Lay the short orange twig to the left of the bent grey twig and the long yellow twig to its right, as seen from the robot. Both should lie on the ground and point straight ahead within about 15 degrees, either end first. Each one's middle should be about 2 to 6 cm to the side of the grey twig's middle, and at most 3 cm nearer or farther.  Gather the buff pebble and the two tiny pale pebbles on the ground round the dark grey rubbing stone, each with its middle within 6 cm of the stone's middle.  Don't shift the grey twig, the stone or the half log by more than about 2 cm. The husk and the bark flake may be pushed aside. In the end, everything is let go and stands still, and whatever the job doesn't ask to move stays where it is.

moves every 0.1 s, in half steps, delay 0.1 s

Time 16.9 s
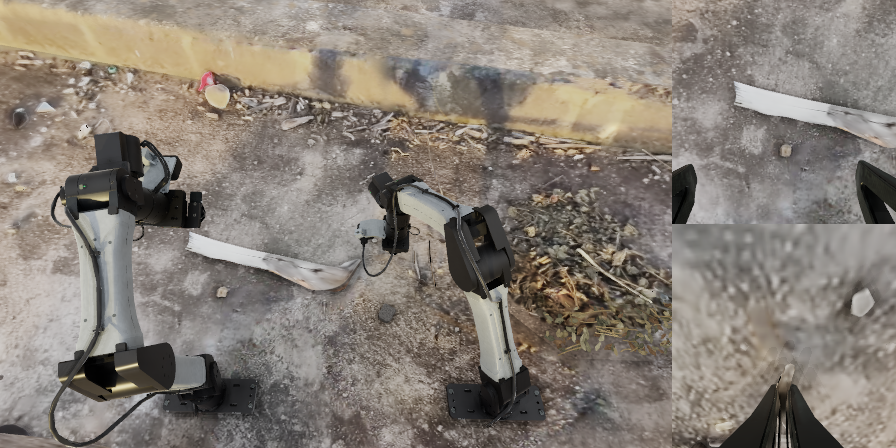C556 R535734382501600495514505599008 L417659365500587550600499501098

R516436481504616500494
R518452478504628500494
R522464475504634500494
R521466477504636500494
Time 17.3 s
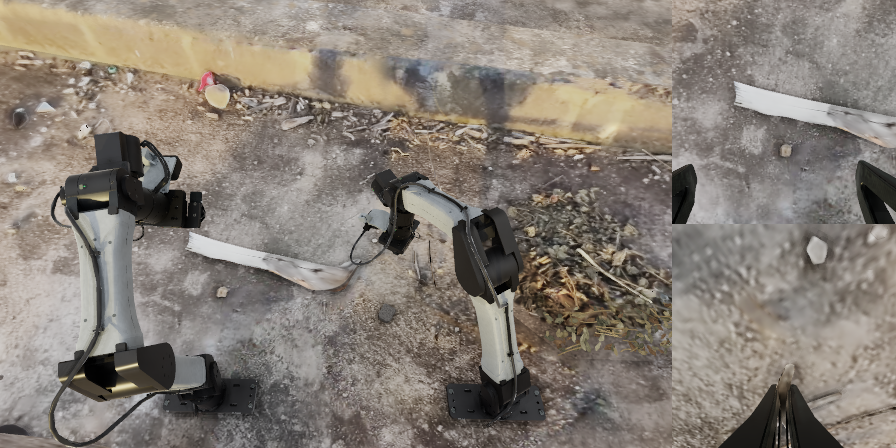C556 R537730378500600495561504579008 L417659365500587550600499501098

R518462487509638500494
R513468496512626502494
R513478500513614500494
R510498507512584502494
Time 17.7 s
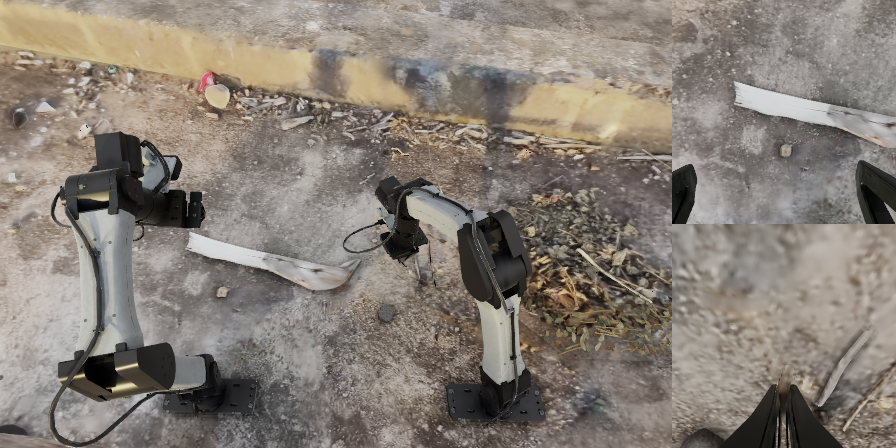C556 R539731372500600494595502531008 L417659365500587550600499501098

R509514514512558502494
R506512519512536502494
R504506522512522502494
R503494524512514502494
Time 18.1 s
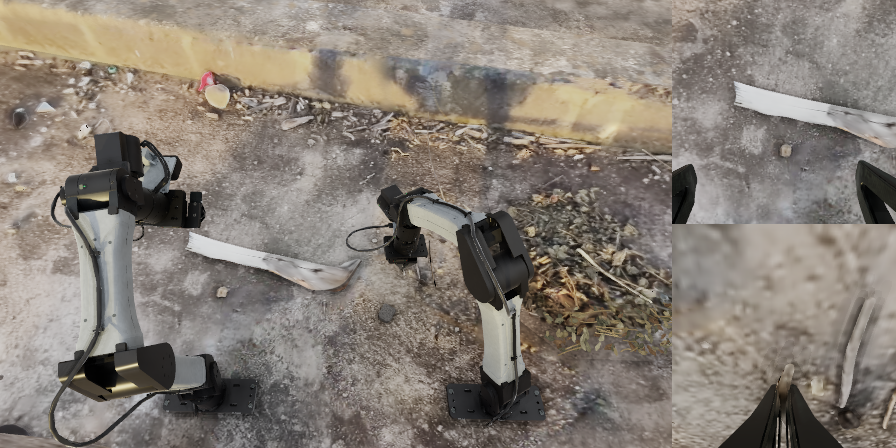C556 R540735370499600494600501504008 L417659365500587550600499501098

R505492521511510501494
R507488517509508500494
R508486515507506499494
R509484514507506499494
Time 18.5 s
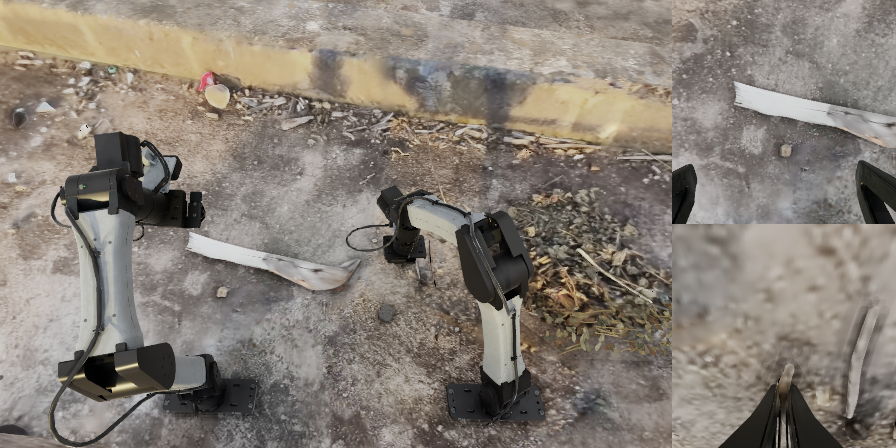C556 R539737371498600497600502502008 L417659365500587550600499501098

R509484514505506498494
R509484514505504498494
R505484512505502498494
R503484513
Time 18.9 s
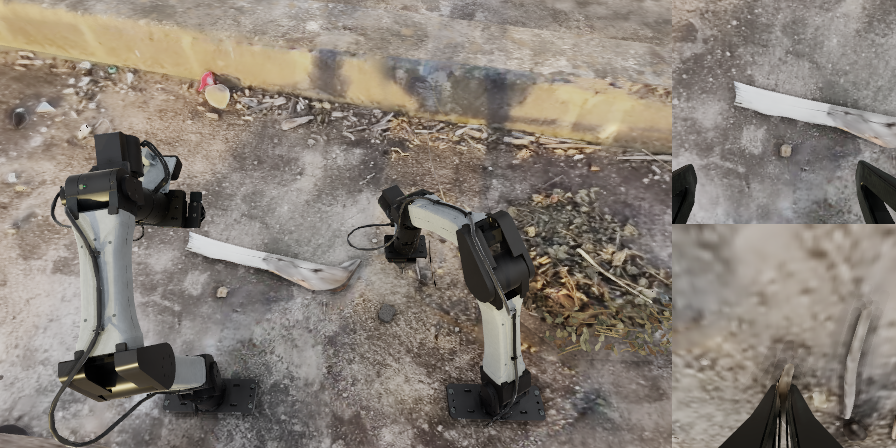C556 R540737371498600497600502499008 L417659365500587550600499501098

R499486511506500501494
R499486511506500501494
R500486509
R500488509
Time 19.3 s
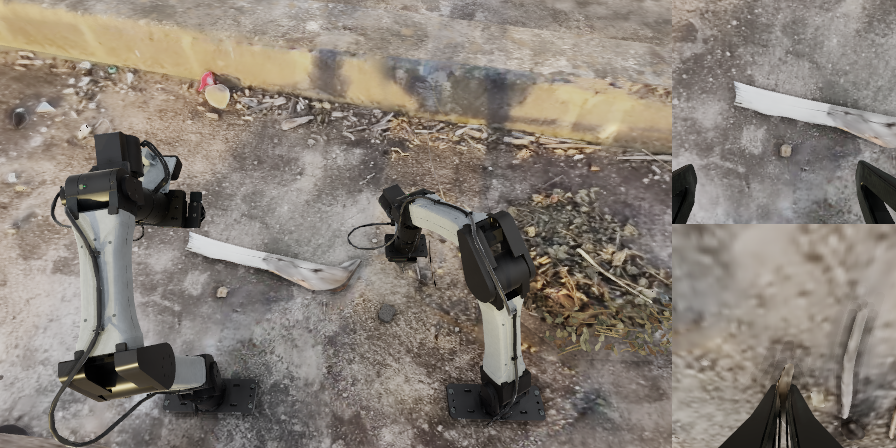C556 R540736371498600498600502499008 L417659365500587550600499501098

R500494504
hold
hold
R502502496
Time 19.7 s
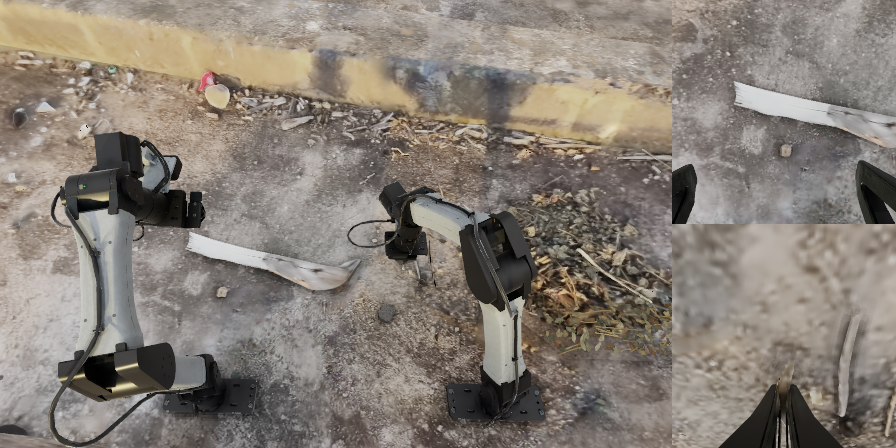C556 R540734373498600500600502499008 L417659365500587550600499501098

R502502496
R502502496
R502502496
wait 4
R503514495
R502524492
R502530492
R501528498
R498522504
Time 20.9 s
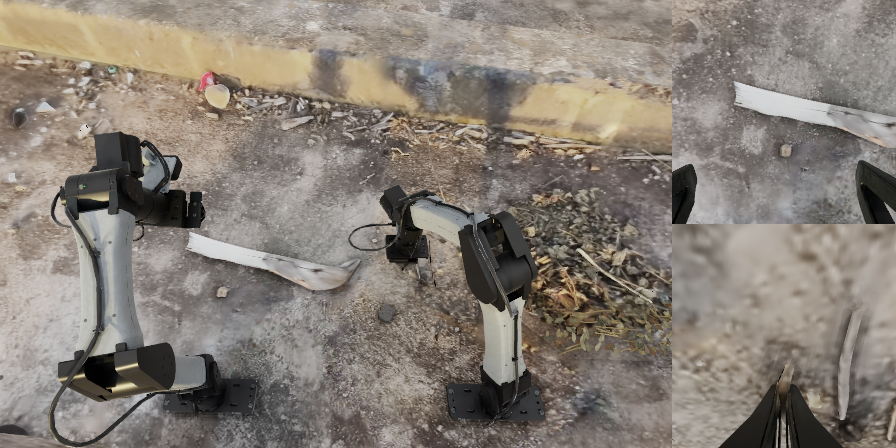C556 R541737371498600499600502499007 L417659365500587550600499501098

R496520503
R498518499
R500518496
R500518496496500498514
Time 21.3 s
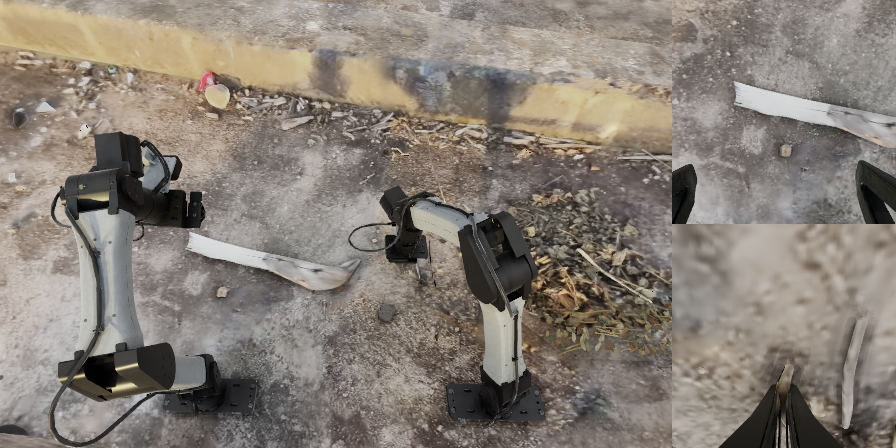C556 R541737372498600501600502499007 L417659365500587550600499501098

R500516496496500498513
R500516496496500498510
R500516496
R502516496
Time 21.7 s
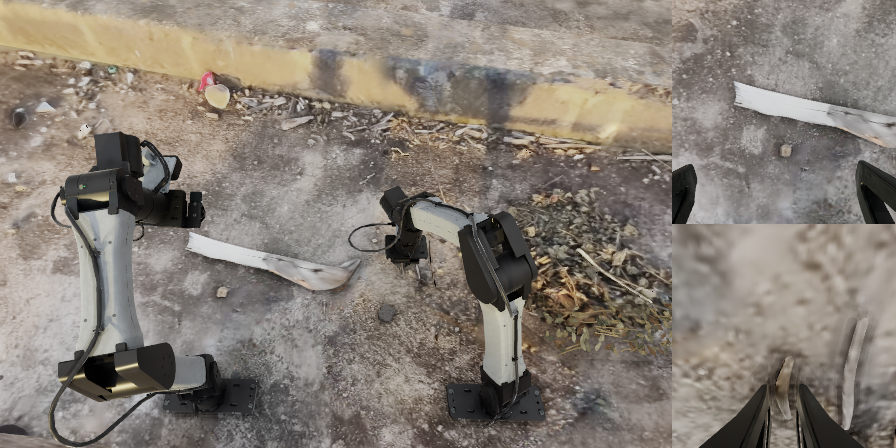C556 R541737372497600501600503499019 L417659365500587550600499501098

R503516495
R502502496
R502484496
R492456507
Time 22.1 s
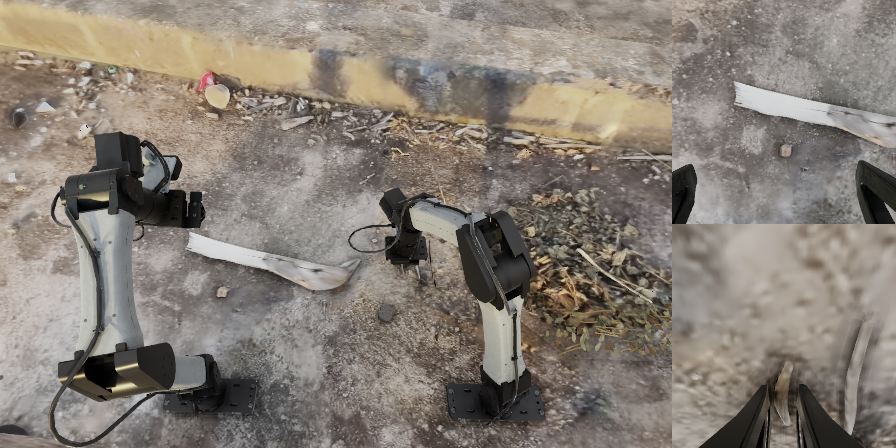C556 R541739372498600500600502499019 L417659365500587550600499501098

R484430519500498500500
R456426550502494501500
R439442570500490500500
R427478575495488497500
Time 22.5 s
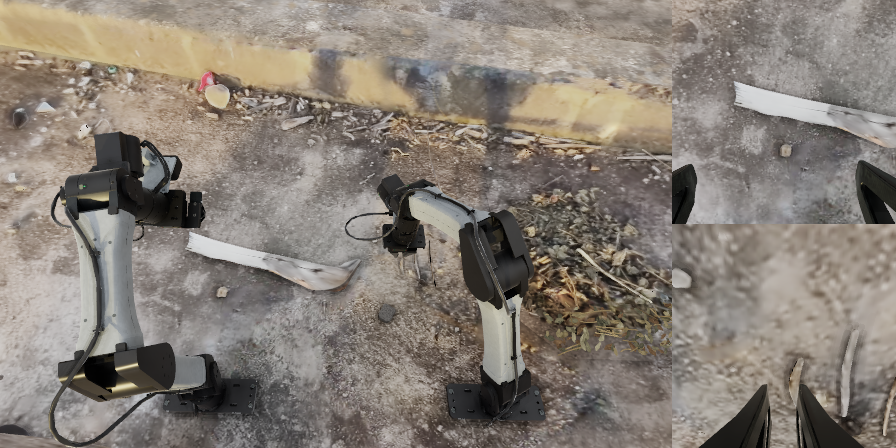C556 R537730379497600502600503499019 L417659365500587550600499501098

R423500566491486495500
R443514540491488495500
R464518522494490495500
R488514498494492495516
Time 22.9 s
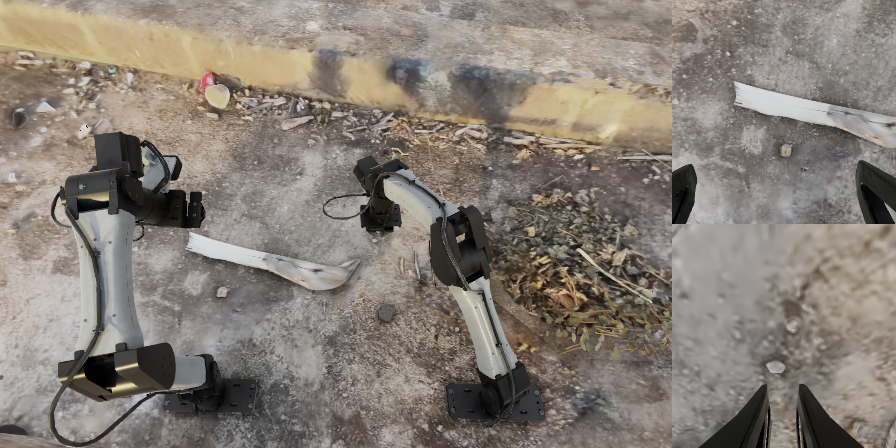C556 R525732393496600503600504504019 L417659365500587550600499501098

R496508495495494497516
R496500495496494498508
R495494497498494499500
R494492499
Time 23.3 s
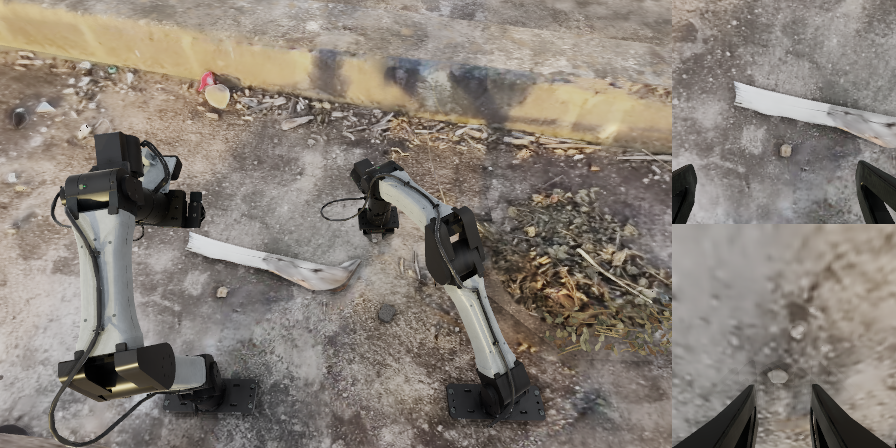C556 R525735392498600500600502505034 L417659365500587550600499501098

R494490499
R493490501
R493490501
R494492499
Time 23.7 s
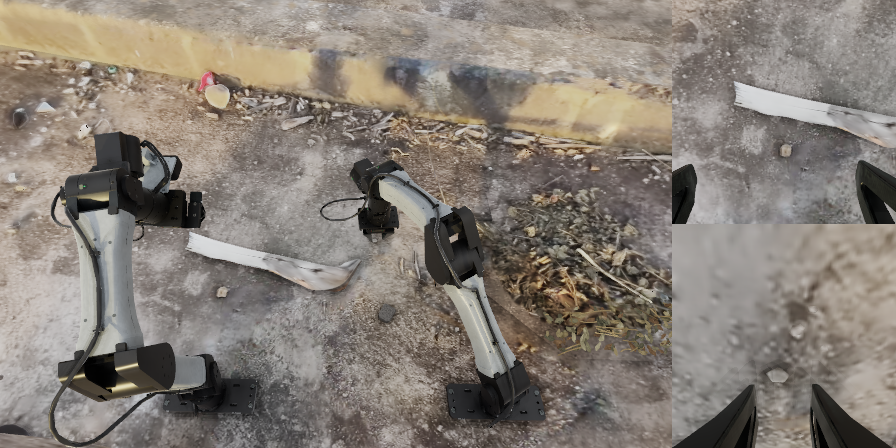C556 R525734392498600500600502505034 L417659365500587550600499501098

R496496495
R497500496
hold
hold
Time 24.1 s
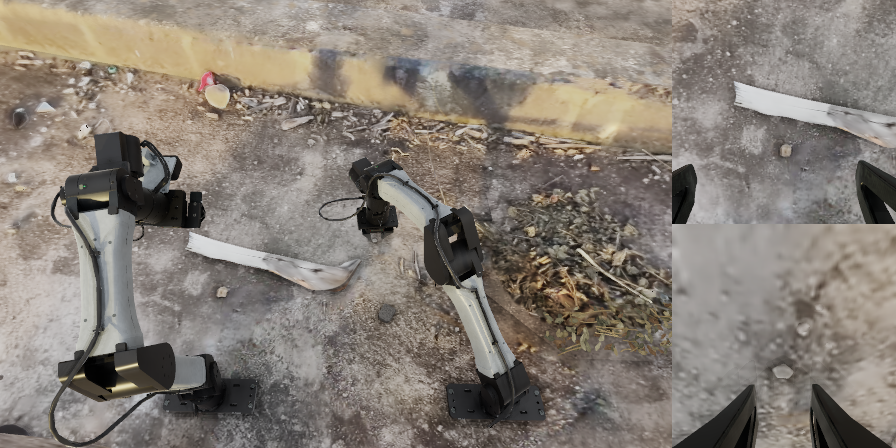C556 R524734392498600499600502507034 L417659365500587550600499501098

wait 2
R499514502
R498530499
R498540499
R499546497
R498536499
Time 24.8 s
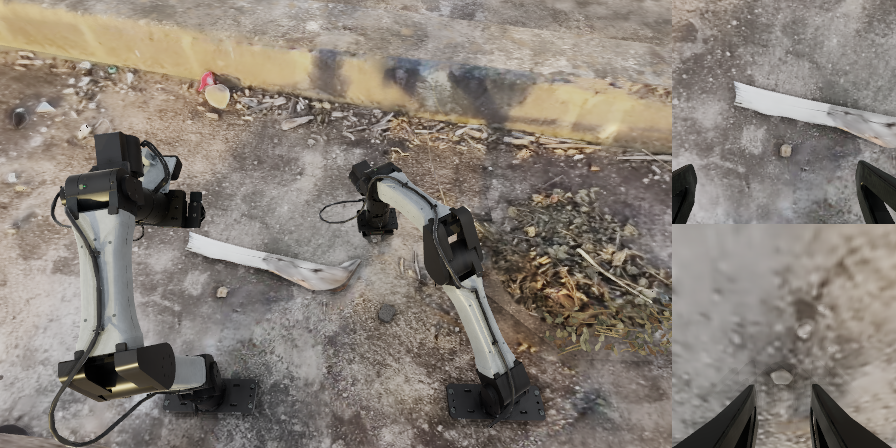C556 R524736392499600499600501507034 L417659365500587550600499501098

R497528501
R498520499
R500514500
R499514497
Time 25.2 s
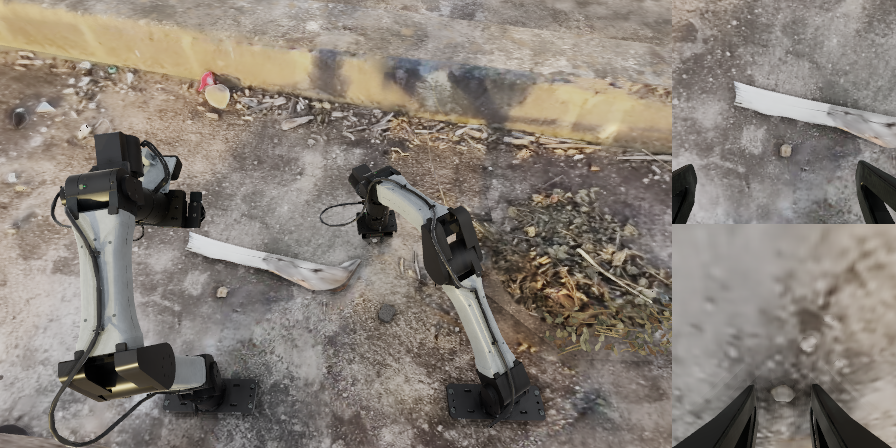C556 R524739392498600499600502507034 L417659365500587550600499501098

R500514496
R502514496
R502514496
R502514496
R500512496
R500514496498500499466
R502512496498500499466
R503514495498502499487
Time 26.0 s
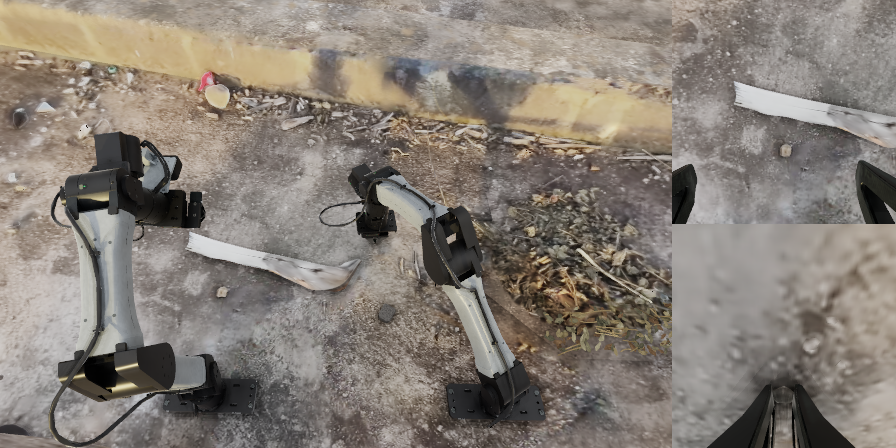C556 R523739392498600500600502507014 L417659365500587550600499501098

R503512495498502499488
R503512495498502499488
R503512495496502498488
R503500495
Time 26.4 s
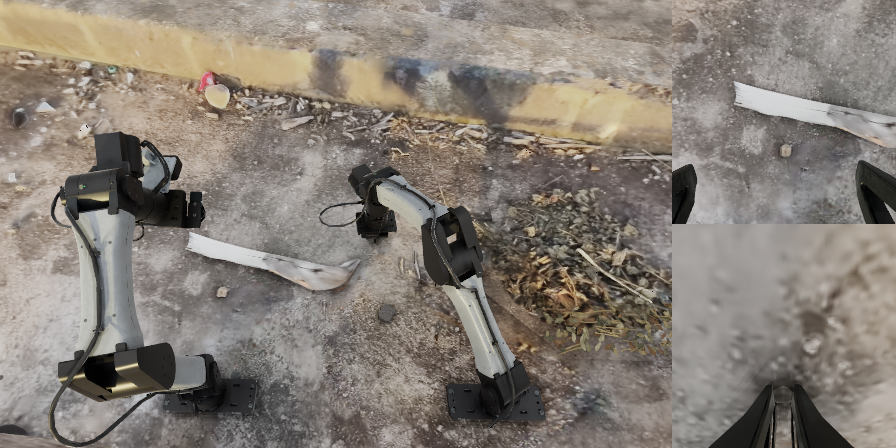C556 R523739392498600501600502507013 L417659365500587550600499501098

R505486496
R505450487
R506414480498506499490
R510390449500518500490
R514372420504530502490
R522382379505544503490
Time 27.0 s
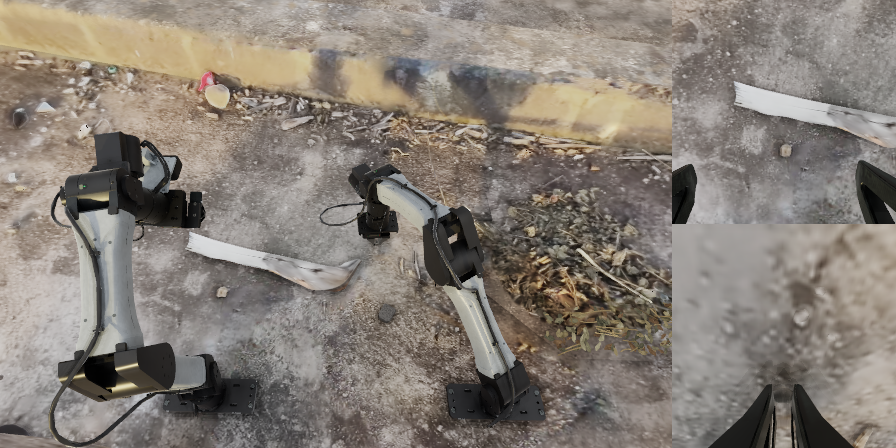C556 R525735387500600496600500504013 L417659365500587550600499501098

R522402361509556505490
R522438356511562506490
R518462365512566506490
R510490397514560507490
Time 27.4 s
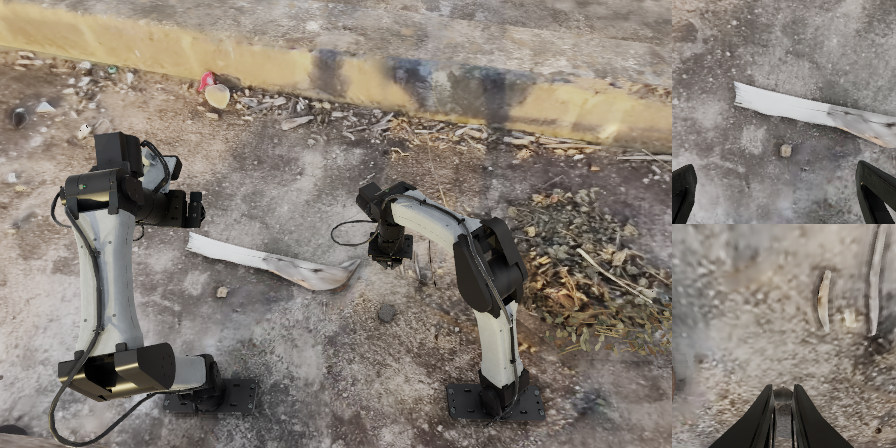C556 R531725361503600494598496483013 L417659365500587550600499501098

R504506423515554510490
R495524466515540510490
R488536492515528510490
R481526515514518512490
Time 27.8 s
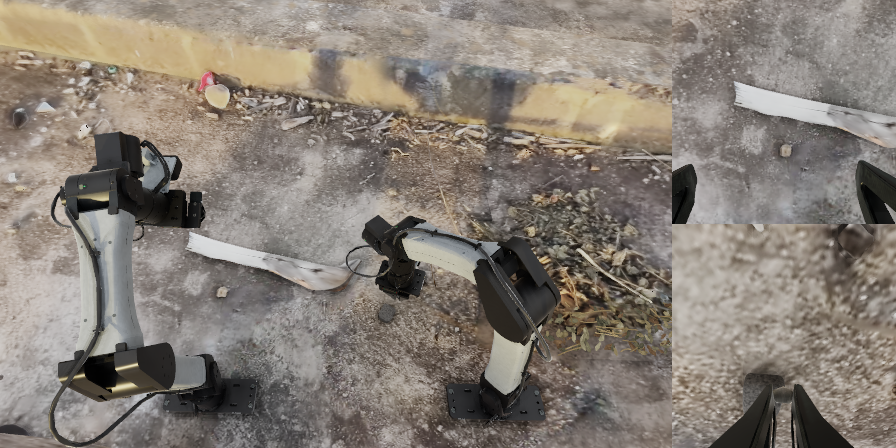C556 R535730345504600495593495463013 L417659365500587550600499501098

R480514521512512511490
R483500520509508509490
R488494514506506505490
R494492508504506505490
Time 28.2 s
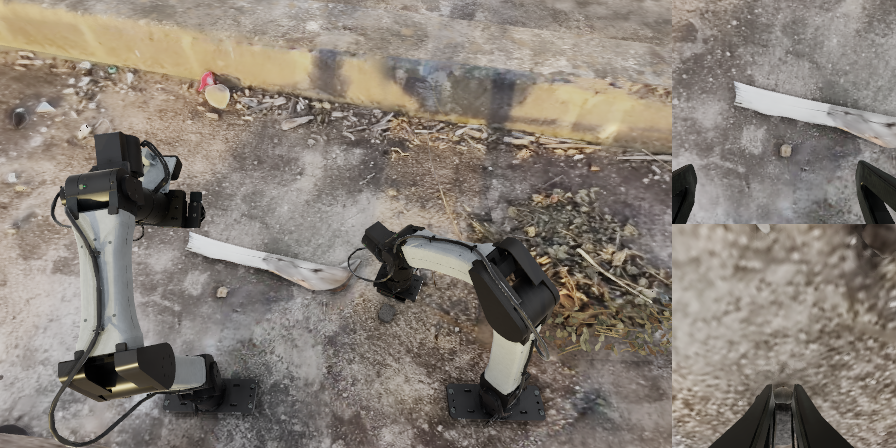C556 R533735346500600499591500458013 L417659365500587550600499501098

R495490504503504504490
R496488503
R496486503
R496486503
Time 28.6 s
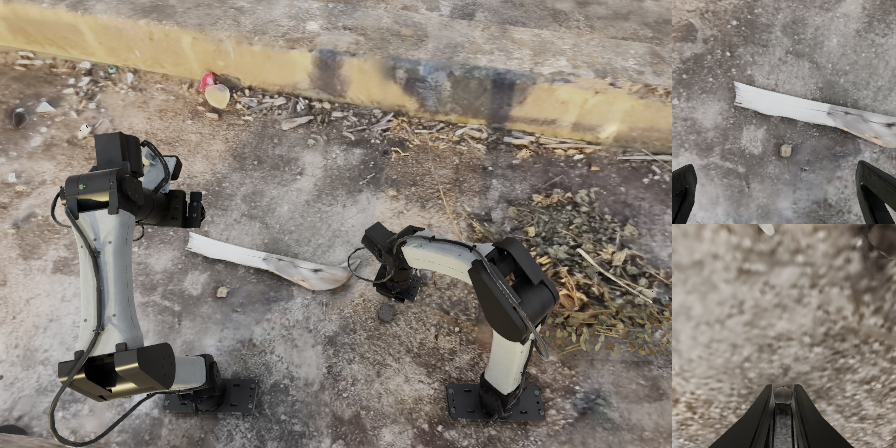C556 R533735346500600500591500458013 L417659365500587550600499501098

R496488503
R496488503
R496488503
R496488503
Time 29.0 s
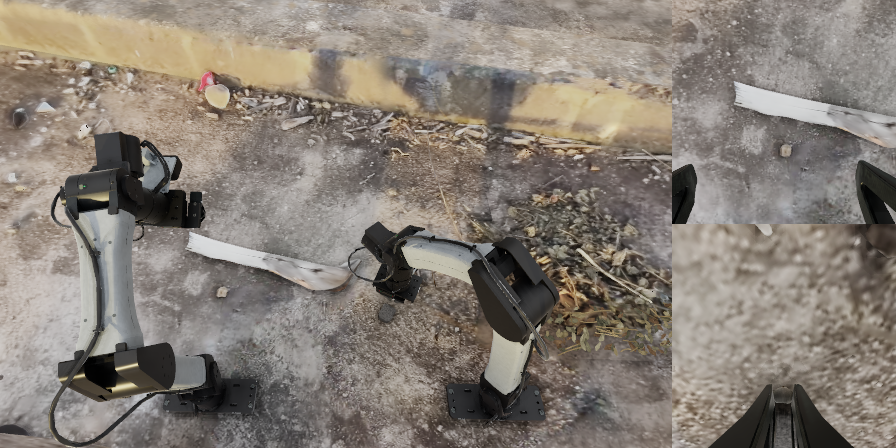C556 R533735346500600500590500457013 L417659365500587550600499501098

R496488503
R497490505
R498494504
hold
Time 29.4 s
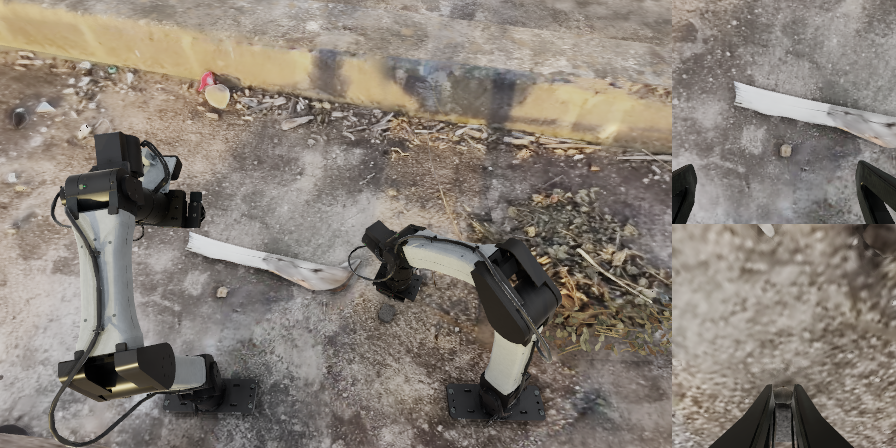C556 R532734347499600501590501457013 L417659365500587550600499501098

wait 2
R501514498
R504528497
R504536497
R505542494
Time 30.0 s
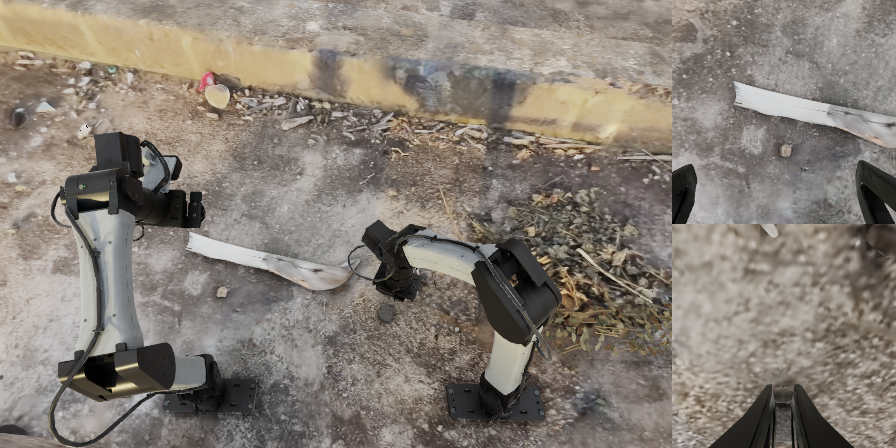C556 R532734347498600501590502457013 L417659365500587550600499501098

R503538495
R503536495
R505532494
R507532490496500495490
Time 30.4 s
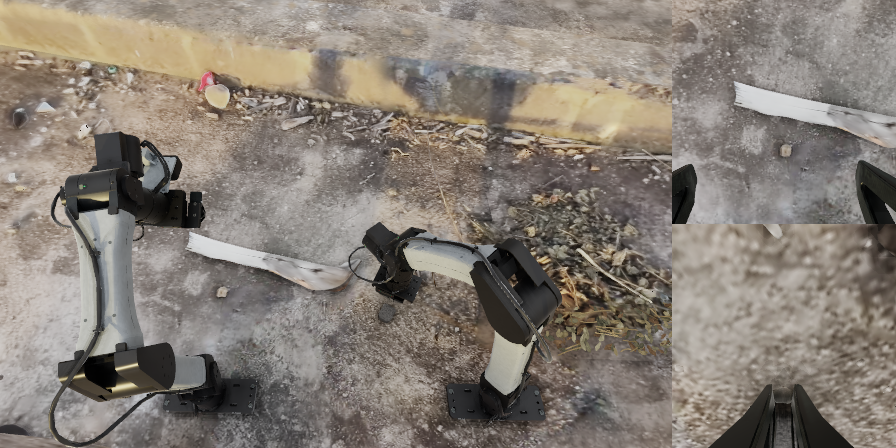C556 R532735347497600503590504457013 L417659365500587550600499501098

R510532489494500495514
R510530489494500495513
R510530489494500495511
R508524488494500495500
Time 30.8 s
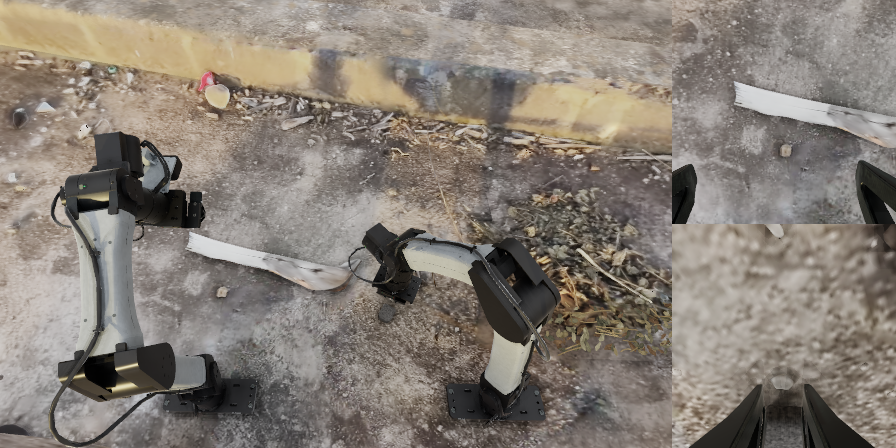C556 R532737347497600502590503457025 L417659365500587550600499501098

R505514496
R502504501
R502492501
R500478500
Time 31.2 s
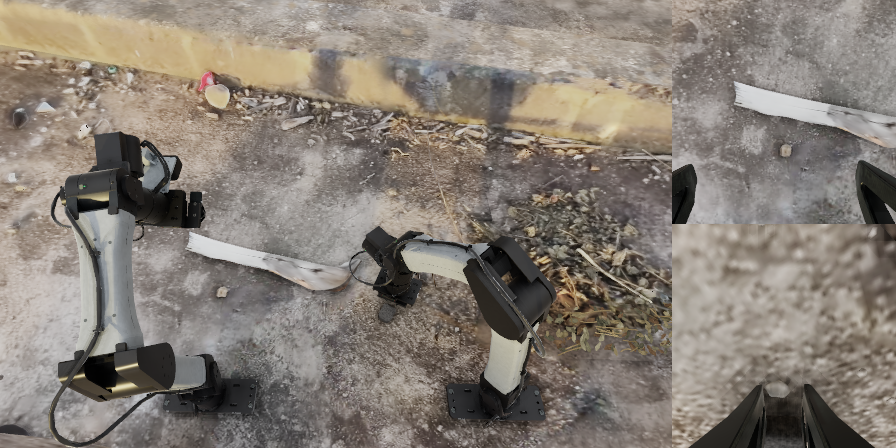C556 R533739346499600500590501457025 L417659365500587550600499501098

R512452495
R523424490
R555420472
R585428461
R622456437
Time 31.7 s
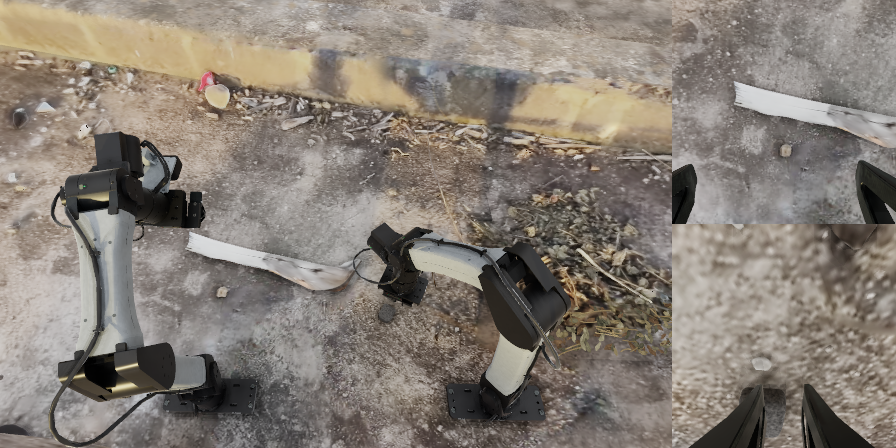C556 R537732344498600501590502456025 L417659365500587550600499501098

R641482420
R632494422496494498509
R621498432500490500509
R586510452500488500505
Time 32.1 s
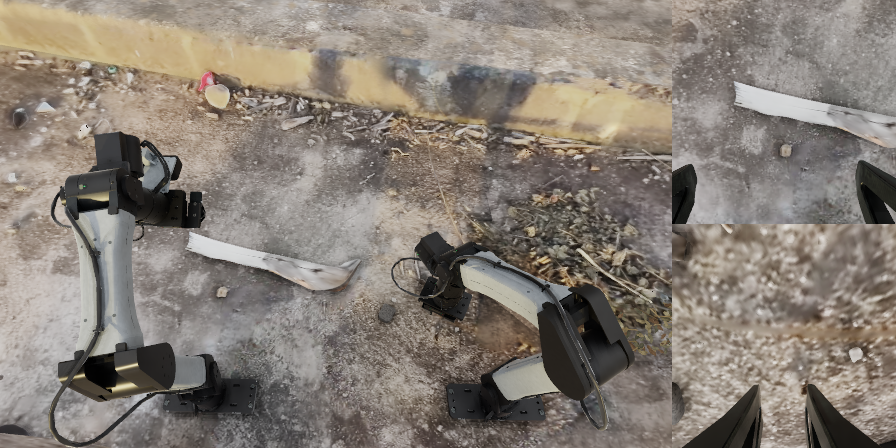C556 R559729332499600501588502452031 L417659365500587550600499501098

R559524465500486500500
R527526482500486500500
R512520495502488501500
R502506510508492502500
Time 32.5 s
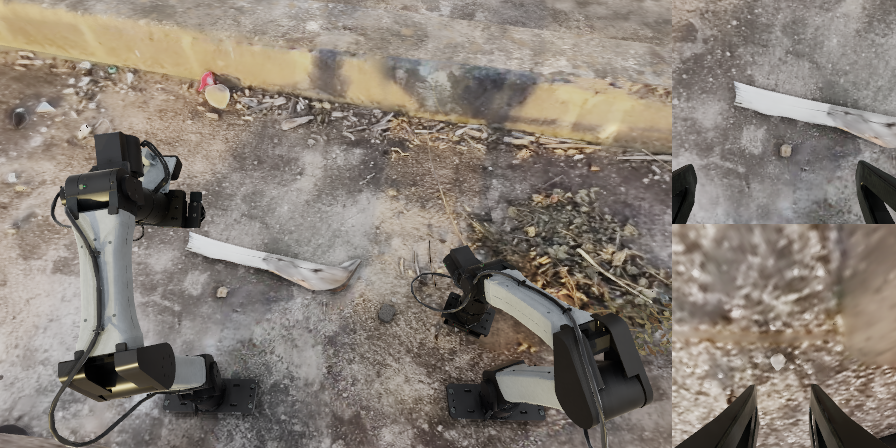C556 R569733325500600497589499454033 L417659365500587550600499501098

R498500512508494502500
R500498509506496501500
R502496505
R503496504
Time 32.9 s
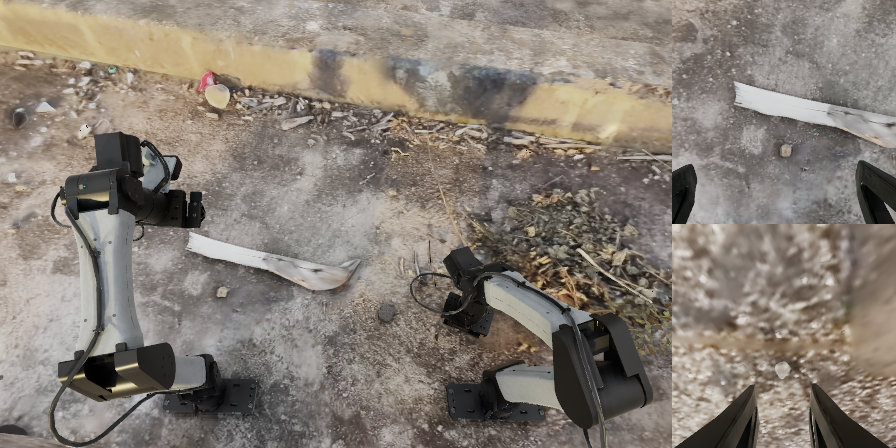C556 R569734326499600499590501456033 L417659365500587550600499501098

R504496502
R503496504
R501496503
hold
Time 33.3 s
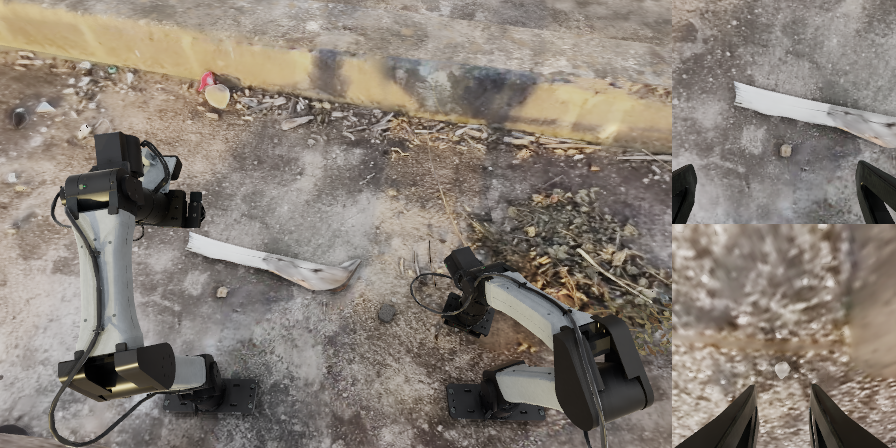C556 R569734326498600500590501457033 L417659365500587550600499501098

hold
hold
hold
R502502501500484500500
R501504503500468500500
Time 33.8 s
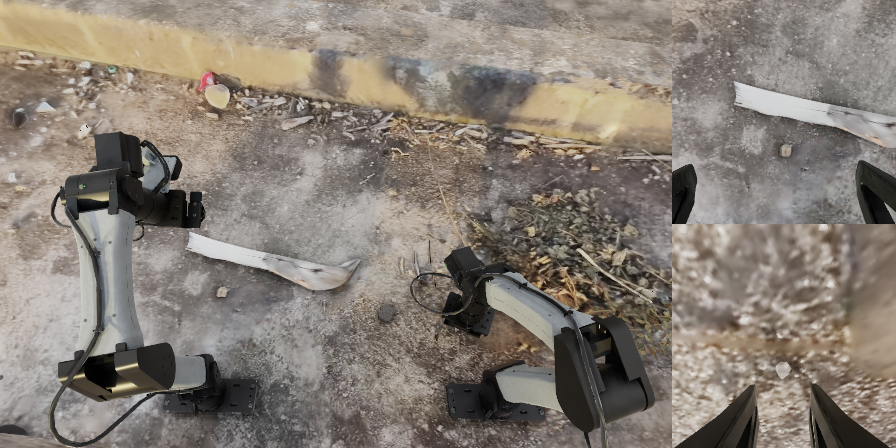C556 R569734326498600500591502458033 L417659365500587550600499501098

R503506504500454500500
R501510503500446500500
R501518503498442499500
R501524503498440499500
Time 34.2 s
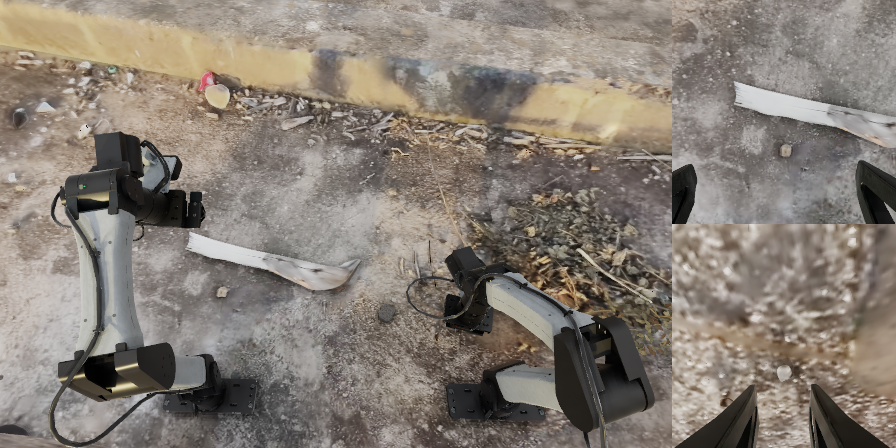C556 R569734327498600501597502477033 L417659365500587550600499501098

R501528503498458499500
R500530504500474500500
R499524506500488500500
R499518506500494500500
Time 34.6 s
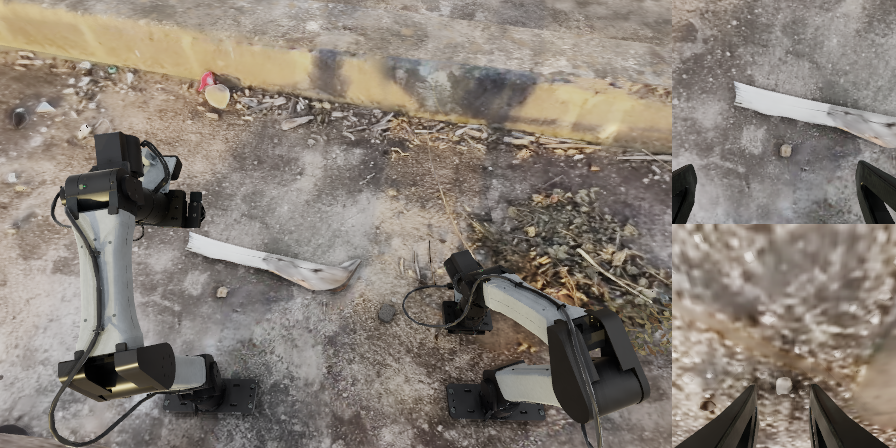C556 R569738326498600499600502497033 L417659365500587550600499501098

R499510506
R500508504
R500508504
R500508504
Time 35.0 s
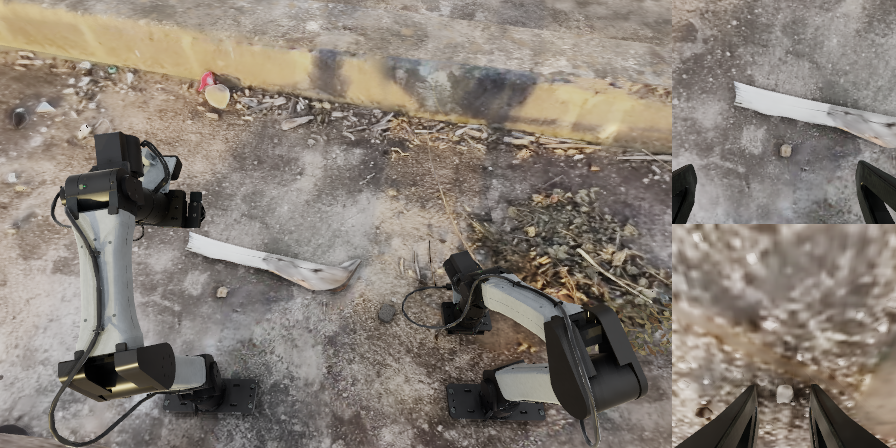C556 R569739327498600499600502499033 L417659365500587550600499501098

R500508504500500500467
R500508504500500500467
R501508503500500500487
R497508501499500502493
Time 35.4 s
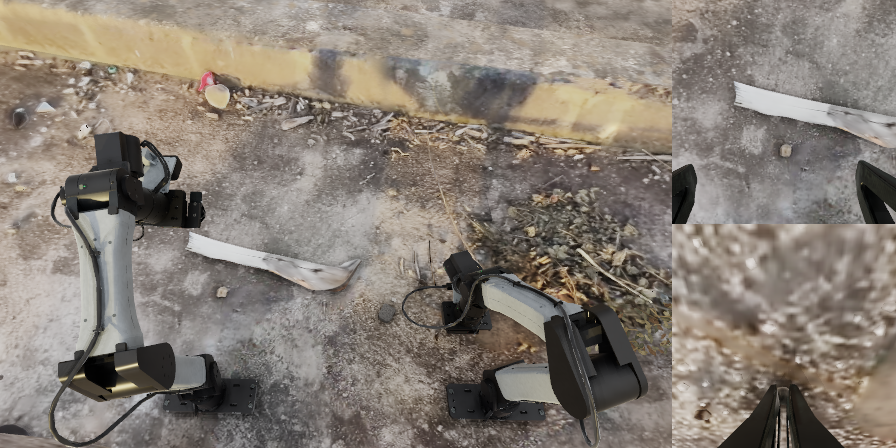C556 R569739327498600500600502499008 L417659365500587550600499501098

R497508501499500502493
R497508501499500502493
R497496501 L501510498493500501460
R497484501 L502520496484500501460
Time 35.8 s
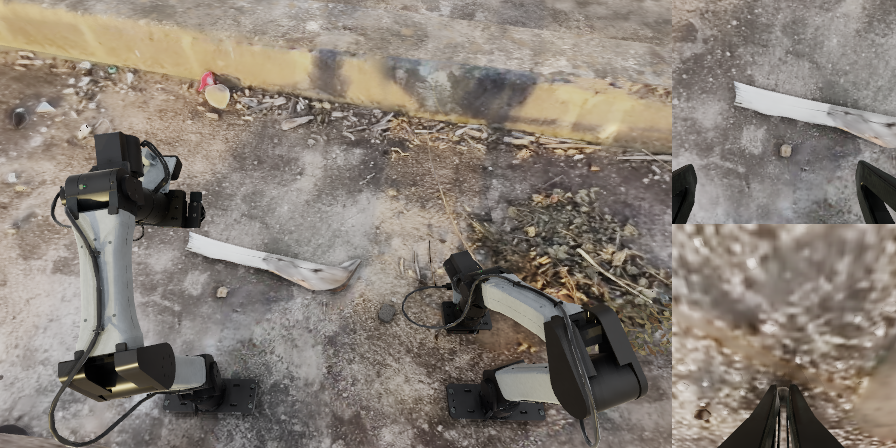C556 R569739327498600500600502499008 L417659365500587550600499501089

R493458501499496502493 L502546492477500501472
R487430504500492500493 L502568488472500501492
R455428513502470501493 L505600478467498503500
R431442512499450502493 L504624475464498504500
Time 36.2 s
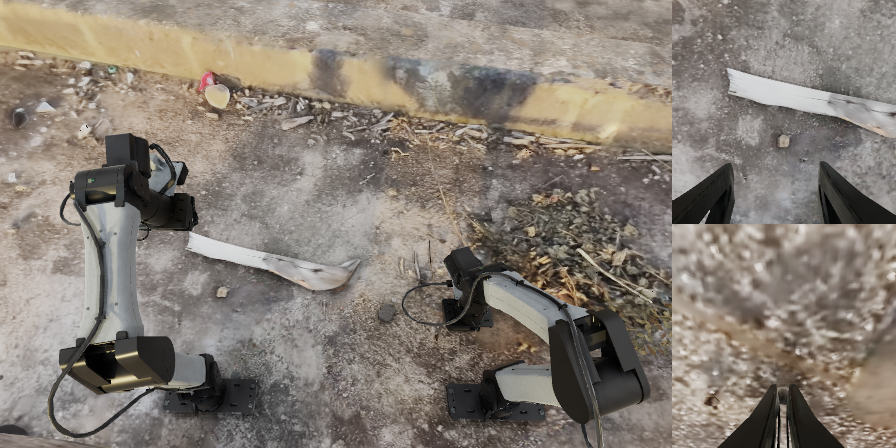C556 R568734329498600501600502501008 L418667364501591540600499500052

R400468507496422500493 L505636478464498504500
R383484509495406497493 L503638481469496504500
R375490514496402498493 L501640485470496505500
R379492521499404502493 L502644488470496505500
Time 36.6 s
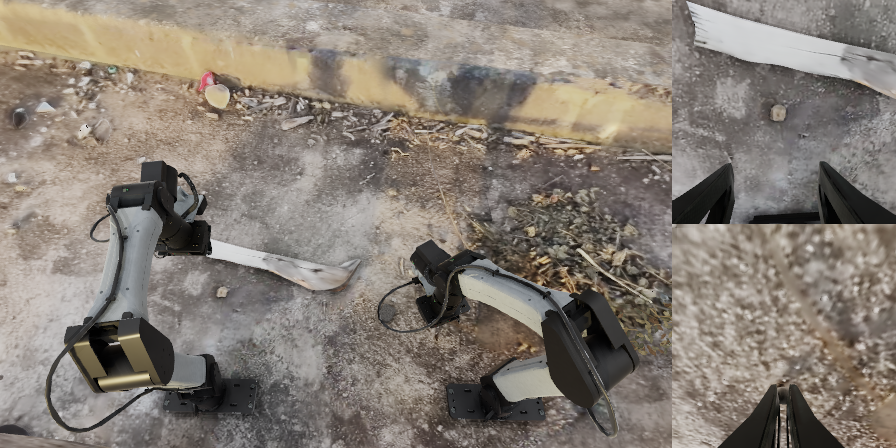C556 R553730331499600499591502541008 L420690359501598519600499500052

R408502520501426503493 L502642492472498506500
R433514517503444504493 L500638496477498506500
R461514509501468503493 L498616499487498504500
R477510506501482503493 L496598503493496505500
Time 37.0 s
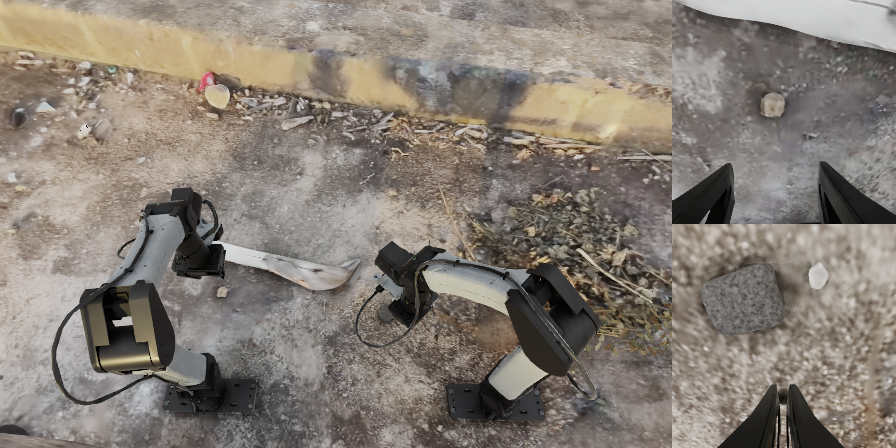C556 R540733333500600497570502571008 L421714356500600502600500500052

R481500506503490504493 L497566505
R484496505503494504493 L498546508
R487496503 L497526505
R489496499 L496516498
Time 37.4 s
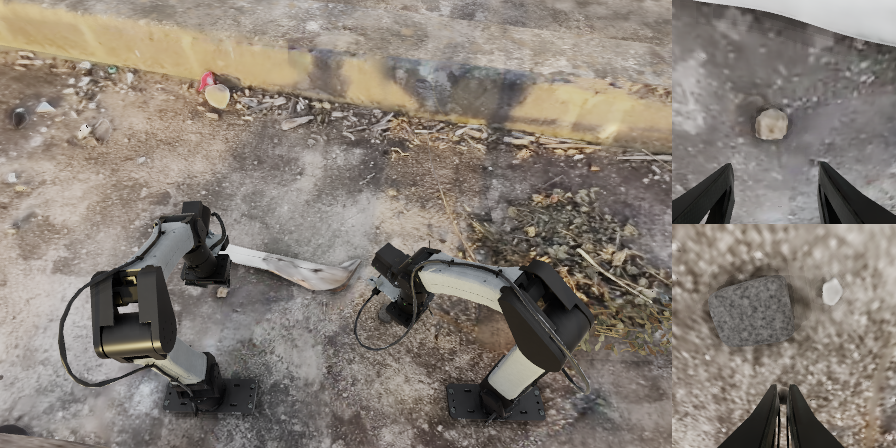C556 R538734334500600498567502574008 L421724357499600502600501501052

R489496499 L497510492
R492496498 L497510487493500501500
R492496498 L498508486492500503500
R493494501 L499508484492500503500
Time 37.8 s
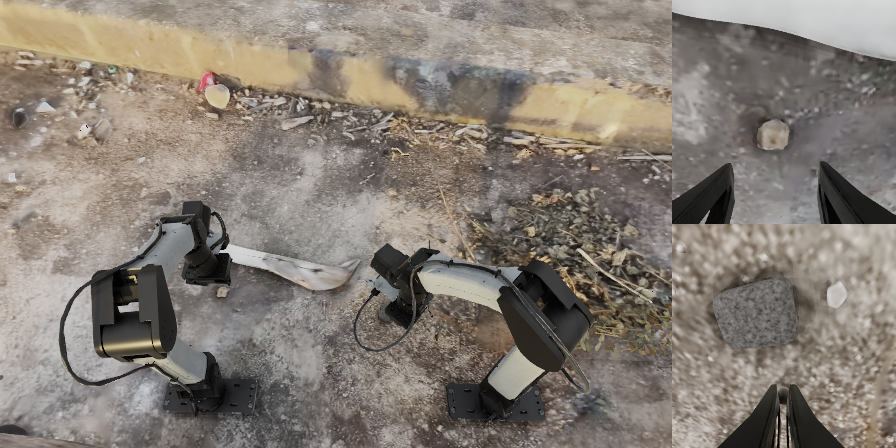C556 R538734334499600498566502575008 L421725358499600504600501501052

R495494502 L498508486492500503500
R496496503 L500506487493500501500
L499502488
L500500491
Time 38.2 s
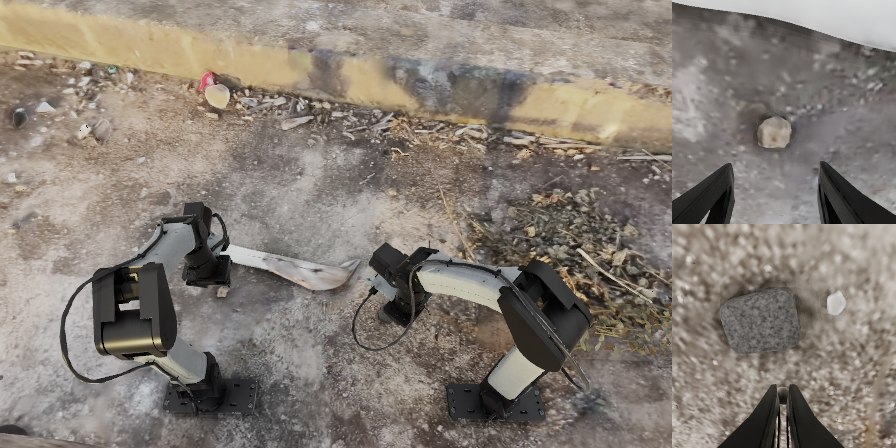C556 R537733335499600499566502576008 L420726357498600501600502501052

L500500496
hold
hold
hold
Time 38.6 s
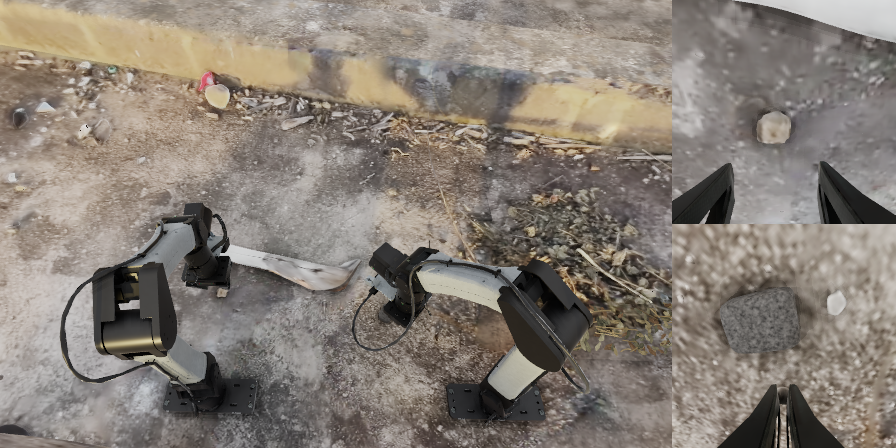C556 R537733334499600498566502576008 L420726356498600500600502501052

hold
R504504497 L498512504
R505508496 L499524506
R505516496 L497540510
R505524496 L496550516
R505530494 L494548520506500501500
R505534494 L496544521509500500500
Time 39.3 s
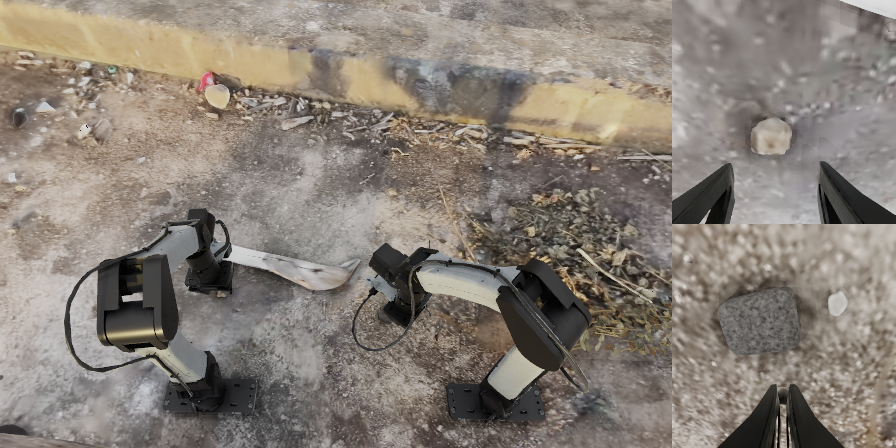C556 R537734334499600498566502576008 L420733355499600496600501501052

R505528496 L498530521511500501500
R505524496 L498522521511500501500
R505518496 L496512521509500500500
R505518494 L495510518506500501500
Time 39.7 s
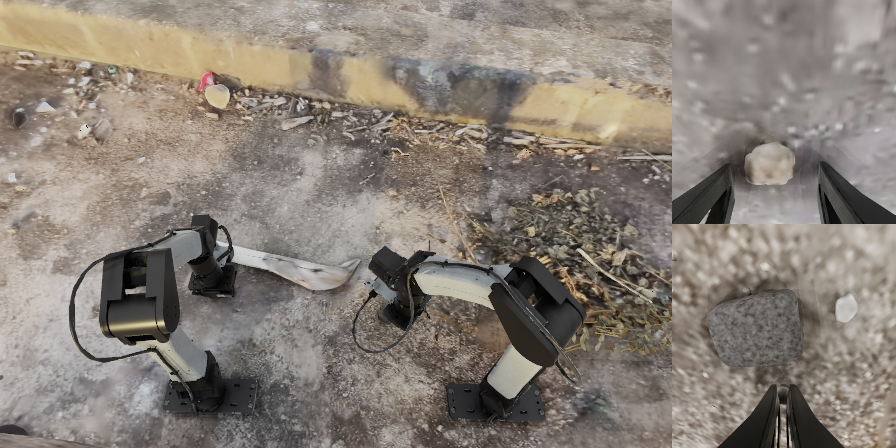C556 R537737334499600498566502576008 L420737355498600497600502501052

R505514494 L497508514
R508514493 L497508514
R506512492 L498508512
R508512493 L498508512
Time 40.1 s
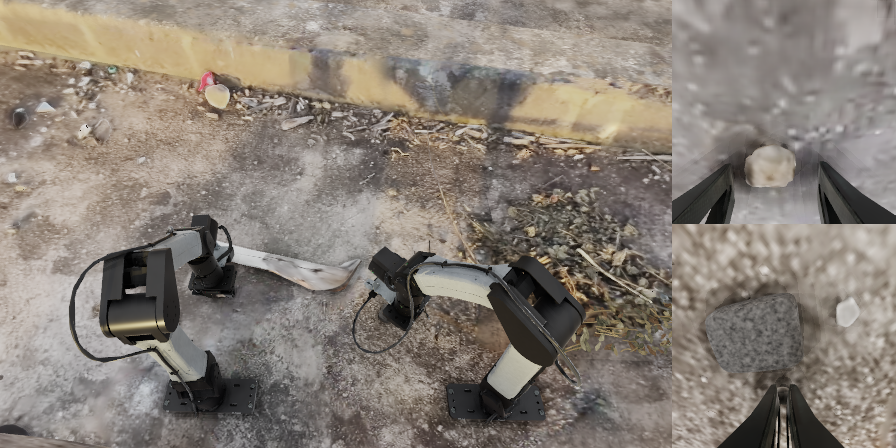C556 R537738334499600498566502576008 L420738355498600498600502501052

R505508494498500499514 L498508512504500500460
R501504498500500500513 L496508512504500500460
R500504500500500500511 L500508509504500497467
R502504501 L501508507503500499475
